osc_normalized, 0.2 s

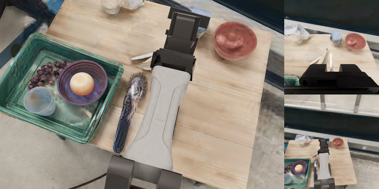R 521 25 142, 69 3 -72, 0 -100 -4, 7. Camera 148 1 756, 37 12 -92, 31 -95 0

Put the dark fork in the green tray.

[-0.100, 0.333, -0.020, 0.063, 0.038, 0.004, 1.00]
